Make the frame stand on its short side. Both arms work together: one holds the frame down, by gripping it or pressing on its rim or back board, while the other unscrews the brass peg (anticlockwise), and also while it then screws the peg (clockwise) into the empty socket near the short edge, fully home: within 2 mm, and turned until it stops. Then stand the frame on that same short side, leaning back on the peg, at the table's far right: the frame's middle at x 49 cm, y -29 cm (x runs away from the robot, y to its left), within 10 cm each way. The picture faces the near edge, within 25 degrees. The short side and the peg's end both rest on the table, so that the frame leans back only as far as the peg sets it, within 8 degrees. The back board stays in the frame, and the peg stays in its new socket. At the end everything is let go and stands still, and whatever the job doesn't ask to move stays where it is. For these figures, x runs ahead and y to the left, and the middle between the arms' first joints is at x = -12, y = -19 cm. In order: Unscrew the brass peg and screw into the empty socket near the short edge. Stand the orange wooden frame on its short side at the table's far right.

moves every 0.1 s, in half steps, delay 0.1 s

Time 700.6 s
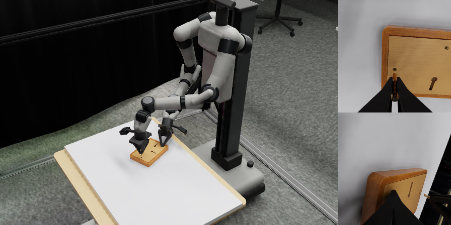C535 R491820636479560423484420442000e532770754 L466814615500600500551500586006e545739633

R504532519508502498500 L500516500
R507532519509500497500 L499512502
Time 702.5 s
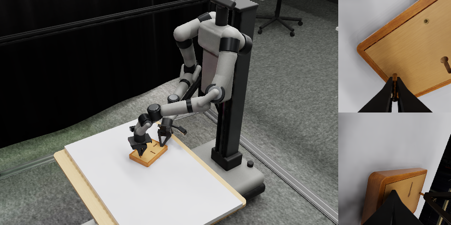C535 R491820636478560423484420442000e532770754 L465817616499600501596500527006e551735626

R511532519509500497500 L507504497498586499495
R511532519509500497500 L507504497498586499495
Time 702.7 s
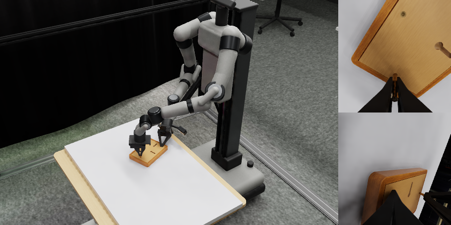C535 R491820636478560423484420442000e532770754 L465817616499600501600501494006e550732625

R511532519509500497500 L508506496498586496495
R511532519509500497500 L506506499499586497495
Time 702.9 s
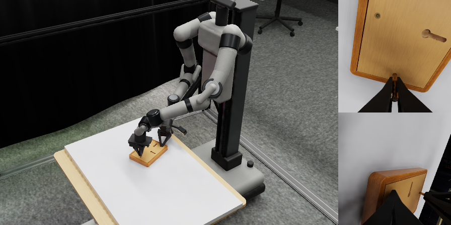C535 R491820636478560423484420442000e532770754 L465818616499600501593501462006e545728626

R511532519509500497500 L504504501499548497495
R511532519509500497500 L505504503498512496495
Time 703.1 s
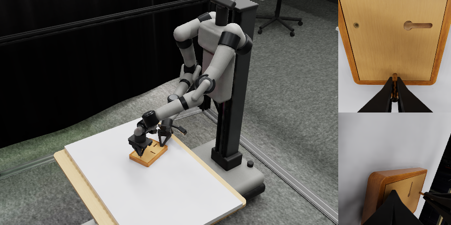C535 R491820636478560423484420442000e532770754 L465818615499600501579502439006e539725630

R511532519509500497500 L504504501
R511532519509500497500 L504504501
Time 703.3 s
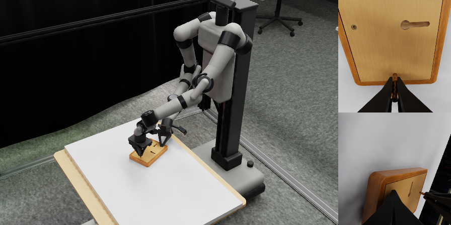C535 R491820636478560423483420442000e532770754 L465818615499600501578502437006e537725631

R511532519509500497500 L504504501
R511532519509500497500 L504504501
R511532519509500497500 L503504499
R511532519509500497500 L503502499
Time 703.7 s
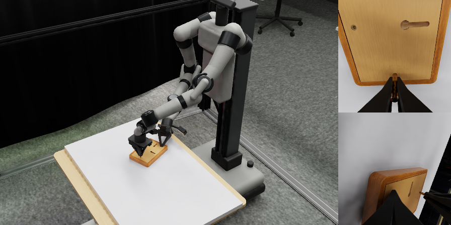C535 R491820636478560423483420442000e532770754 L465818615499600501578501437006e537725631

R511532519509500497500 L508504496
R511532519509500497500 L507504497
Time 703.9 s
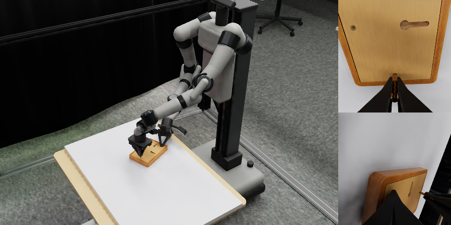C535 R491820636478560423483420442000e532770754 L465818615499600500577501437006e537725631

R511532519509500497500 L503502499
R511532519509500497500 L503502499
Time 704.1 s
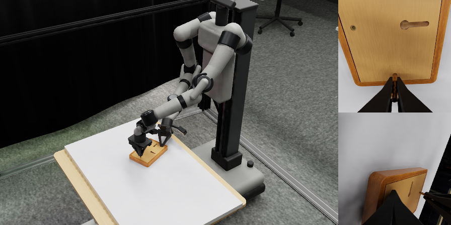C535 R491820636478560423483420442000e532770754 L465818615499600500577500437006e537725631

R511532519509500497500 L503502499
R511532519509500497500 L503502499
R511532519509500497500 L503502499
R511532519509500497500
R511532519509500497500
R511532519509500497500
R511532519509500497500
R511532519509500497500 L503502499
R511532519509500497500
R511532519509500497500
R511532519509500497500
R511532519509500497500
R509502516509500497540 L501502503
R505472513509500497540 L498500506
R504466512507500497540 L496500507
